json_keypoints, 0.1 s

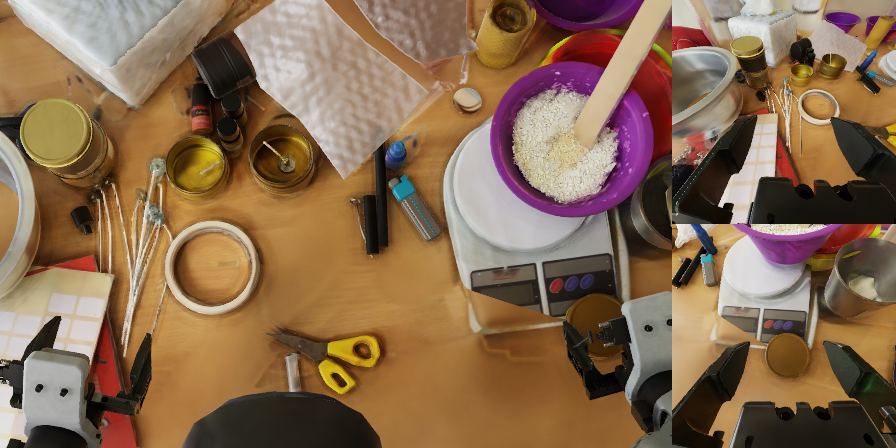R 186 -298 56, 69 15 -71, 19 -98 -2, 82. L 184 196 110, 85 -20 -48, -23 -97 -1, 81. Camera 105 -20 954, 21 -1 -98, -4 -100 0
{"right": {"points": [104.1, -316.2, 141.1, 176.5, -248.1, 56.8, 196.4, -347.9, 54.7]}, "left": {"points": [81.3, 220.3, 168.0, 171.8, 146.8, 109.9, 195.6, 245.4, 110.7]}}

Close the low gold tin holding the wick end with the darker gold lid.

{"right": {"points": [104.1, -316.2, 141.0, 176.5, -248.1, 56.7, 196.3, -347.9, 54.4]}, "left": {"points": [81.0, 220.1, 168.1, 171.4, 146.3, 110.0, 195.3, 245.2, 110.7]}}
